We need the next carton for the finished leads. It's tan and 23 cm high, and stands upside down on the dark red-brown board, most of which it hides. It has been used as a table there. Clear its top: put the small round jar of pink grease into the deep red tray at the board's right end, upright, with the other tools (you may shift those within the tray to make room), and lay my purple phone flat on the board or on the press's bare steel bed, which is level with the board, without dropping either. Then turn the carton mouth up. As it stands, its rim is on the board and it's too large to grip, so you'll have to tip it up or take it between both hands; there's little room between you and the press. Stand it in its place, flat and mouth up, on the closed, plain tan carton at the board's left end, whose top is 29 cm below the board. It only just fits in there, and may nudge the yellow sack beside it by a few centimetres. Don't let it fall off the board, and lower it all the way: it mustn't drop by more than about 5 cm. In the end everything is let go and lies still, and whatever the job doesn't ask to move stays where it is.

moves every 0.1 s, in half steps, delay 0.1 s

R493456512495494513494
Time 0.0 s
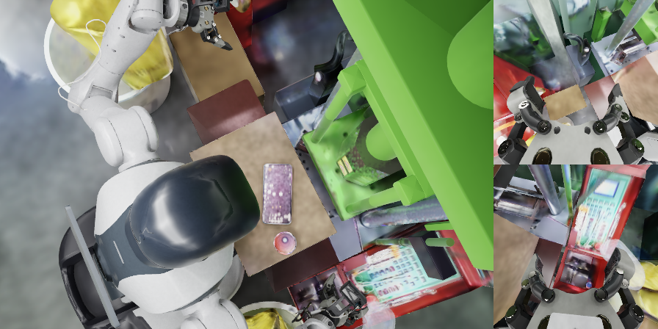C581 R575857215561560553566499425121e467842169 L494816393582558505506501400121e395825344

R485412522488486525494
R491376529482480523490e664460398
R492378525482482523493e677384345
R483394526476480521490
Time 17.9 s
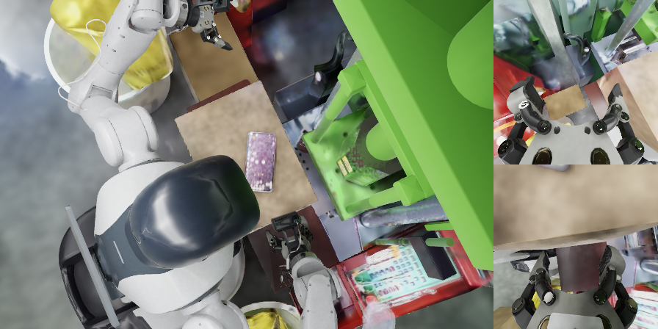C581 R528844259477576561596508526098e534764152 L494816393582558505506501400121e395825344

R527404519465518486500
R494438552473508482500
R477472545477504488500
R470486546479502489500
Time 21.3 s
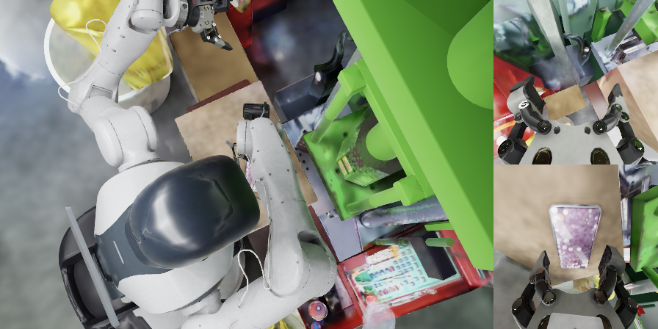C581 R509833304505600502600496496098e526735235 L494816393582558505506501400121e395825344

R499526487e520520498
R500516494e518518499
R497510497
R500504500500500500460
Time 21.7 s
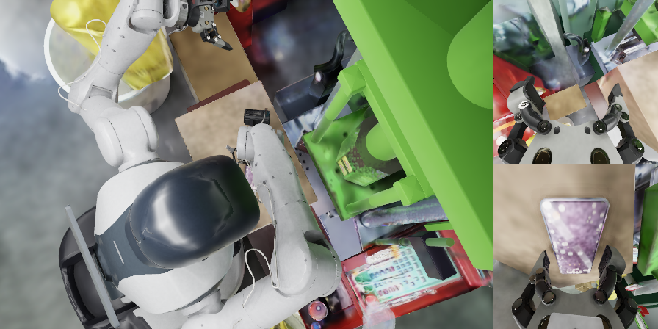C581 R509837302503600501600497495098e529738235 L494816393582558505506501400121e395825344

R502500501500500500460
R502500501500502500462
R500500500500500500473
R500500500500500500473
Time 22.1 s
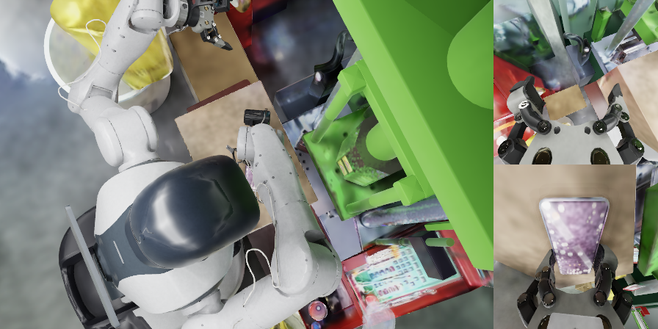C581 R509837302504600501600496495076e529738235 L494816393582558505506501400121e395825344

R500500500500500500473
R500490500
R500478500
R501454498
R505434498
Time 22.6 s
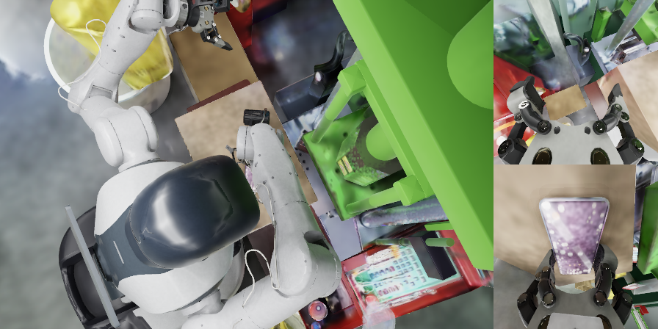C581 R509834302503600500600497495076e529737234 L494816393582558505506501400121e395825344

R506452500e508492480
R505480504e510504491
hold
hold
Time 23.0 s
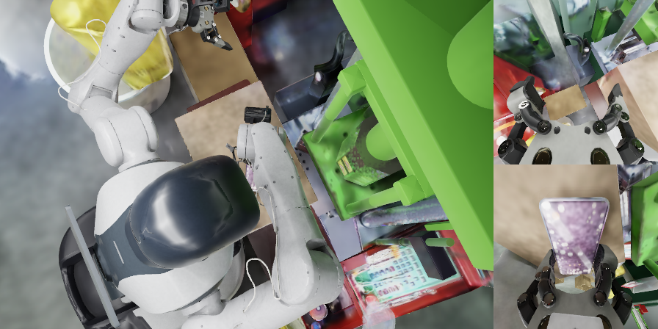C581 R510828301504600501600496495076e529735230 L494816393582558505506501400121e395825344

hold
R512498475500504500490
R524498445500508500490
R530496430500508500490
R520496456
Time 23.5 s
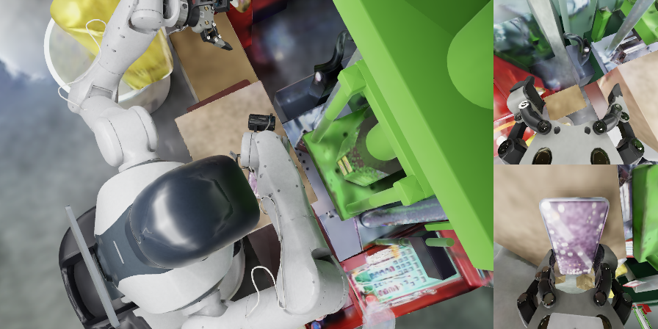C581 R513828293503600501600497491076e532734224 L494816393582558505506501400121e395825344

R522496457500506500490e523504453
R525498443500508500490e529506440
R528498431501508503490
R518498456
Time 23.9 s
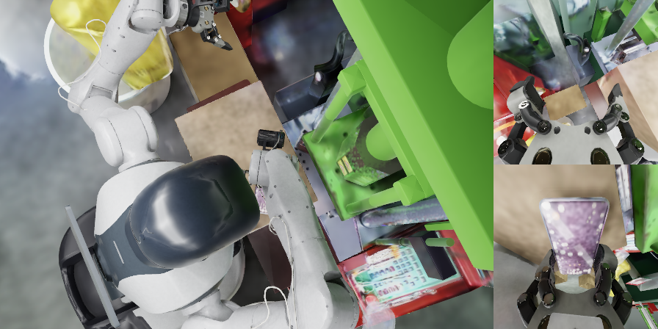C581 R517827282503600500599497487076e536734214 L494816393582558505506501400121e395825344

R522496457500506500490
R527498444500506500490
R532498431500508500490
R520498456e512510449
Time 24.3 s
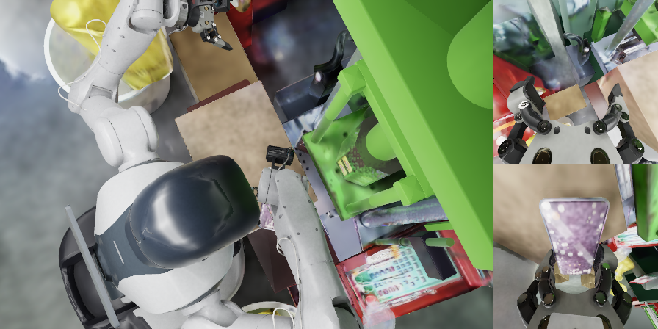C581 R522827272502600500599498483076e538734203 L494816393582558505506501400121e395825344

R519496458501506498490e510514448
R523498444502506501490
R528498431499508502490
R519498458500506500490
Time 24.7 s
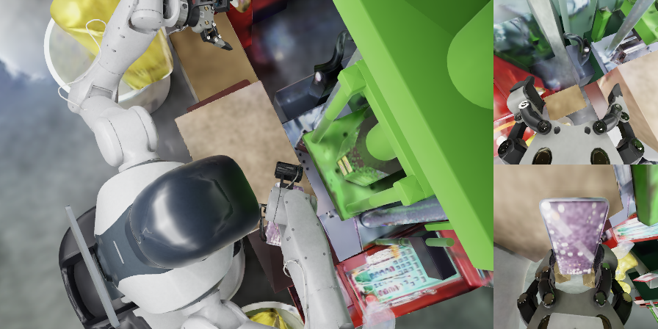C581 R527827262502600500598498479076e540736191 L494816393582558505506501400121e395825344

R519498458502506501490
R525500443500508500490
R530498430500510500490
R517498457
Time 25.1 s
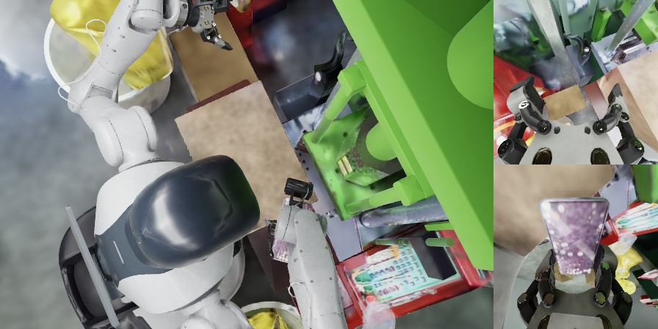C581 R531827251502600500597498475076e538738179 L494816393582558505506501400121e395825344

R516510461502508501490
R521524448500512500490
R526530437500516500490
R517546453502518501490
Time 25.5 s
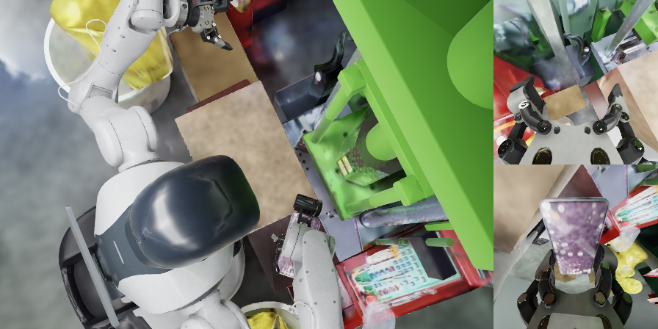C581 R535831242503600500595497467076e537742169 L494816393582558505506501400121e395825344

R509560467501522503490
R505570472499520502490
R501572481499520502490
R496574490498520504490e527546507
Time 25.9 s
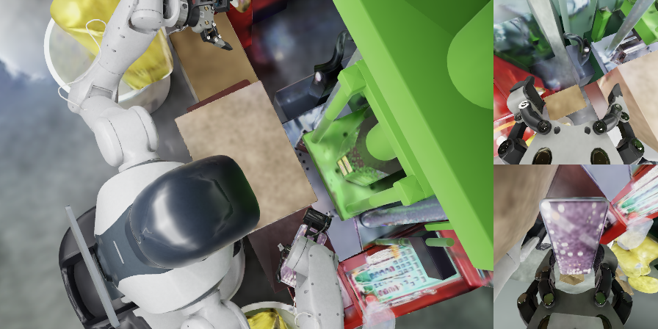C581 R538844237503600501588498453076e539749165 L494816393582558505506501400121e395825344

R495576491498518504490e530550510
R493550495498510504490
R495548496499510502490
R500562500500514500490
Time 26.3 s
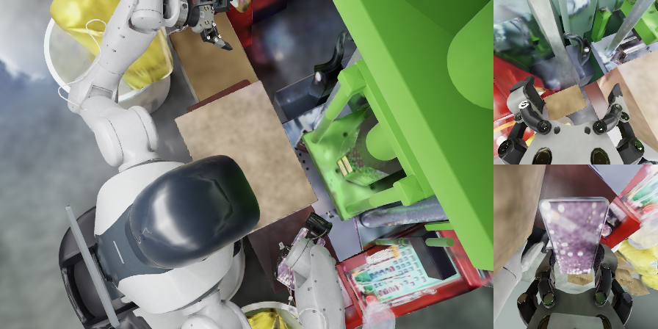C581 R538855236502600501583499444076e543756167 L494816393582558505506501400121e395825344

R495576496497514503490
R493548495497508503490
R493548497499504502490
R497562501500504500490
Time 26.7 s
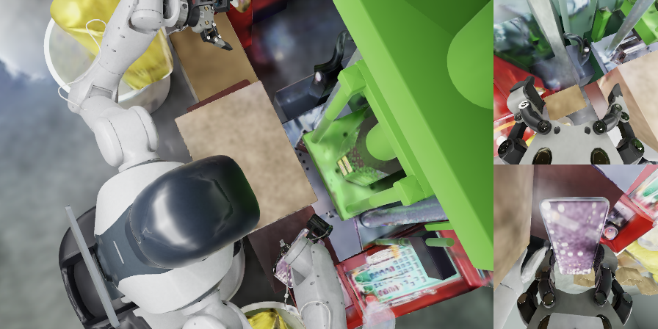C581 R538866236502600501579499438076e547762170 L494816393582558505506501400121e395825344

R496576498497506501490
R494548498
R494546500
R498552504499502502490
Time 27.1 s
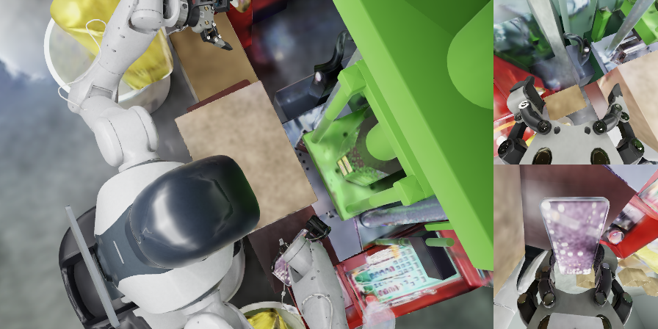C581 R538877236502600500577499436076e549768173 L494816393582558505506501400121e395825344

R497554503
R497544503
R497528503
R497522501
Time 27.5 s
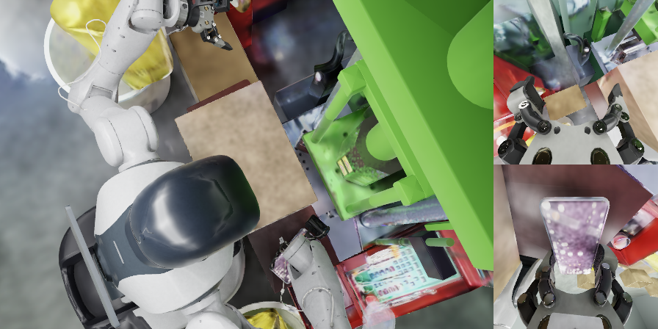C581 R538887237501600499576499435076e551774177 L494816393582558505506501400121e395825344

R497522503
R497520501
R497516501
R499514502
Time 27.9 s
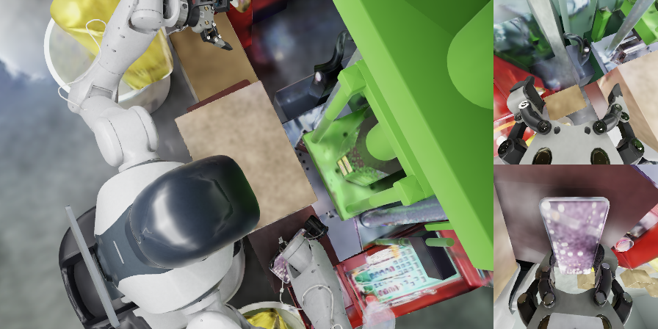C581 R537890237501600499576499435076e552776178 L494816393582558505506501400121e395825344

R499512502
R499512502
R499512502
R499510502
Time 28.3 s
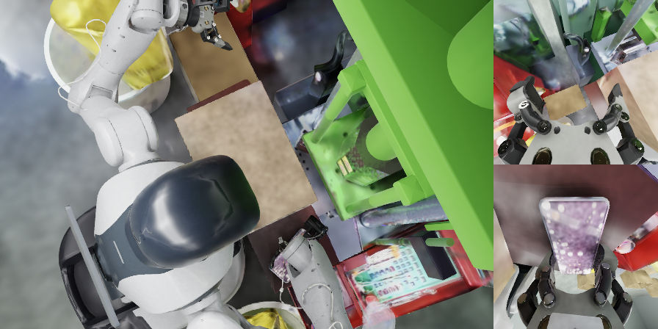C581 R538893237501600499576499435076e552778179 L494816393582558505506501400121e395825344

R499504502501500498517
R499500502501500498517
R497500503500500500514e501492507
Re501492507
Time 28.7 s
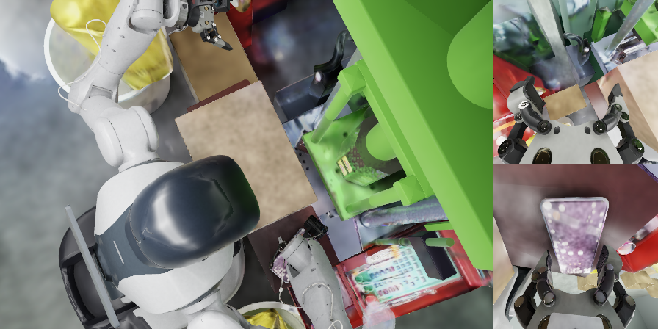C581 R537893237501600499576499434091e552778180 L494816393582558505506501400121e395825344

hold
hold
hold
hold
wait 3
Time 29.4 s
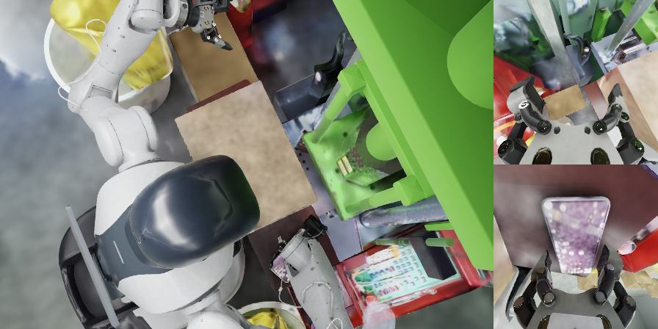C581 R537893237501600499576499435091e552777180 L494816393582558505506501400121e395825344

R500474500502498501500 L511528500486496503484
R500448500 L520558499473490508484
R504458502 L516546498480494507489e476472512
R504474502510496497495 L519544497481494505481e469462518
